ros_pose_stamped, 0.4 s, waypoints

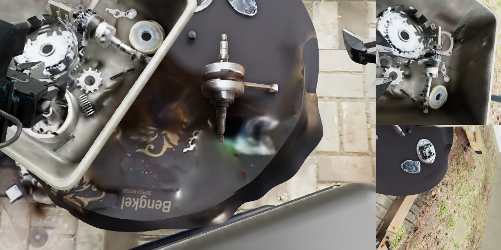R 360 -325 180, 79 21 -57, 27 -96 1, 107. L 438 161 114, 46 -40 -79, -66 -75 0, 35. Camera 157 22 797, 20 -7 -98, -31 -95 0
right_pose: {position: {x: 0.3605, y: -0.3250, z: 0.1795}, orientation: {x: -0.879, y: -0.122, z: -0.458, w: 0.058}}
right_gripper: {position: 0.1066}
left_pose: {position: {x: 0.4382, y: 0.1608, z: 0.1136}, orientation: {x: 0.886, y: -0.332, z: 0.304, w: 0.111}}
left_gripper: {position: 0.0352}

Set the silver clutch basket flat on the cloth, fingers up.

left_pose: {position: {x: 0.4839, y: 0.1396, z: 0.0582}, orientation: {x: 0.886, y: -0.351, z: 0.280, w: 0.112}}
left_gripper: {position: 0.0343}
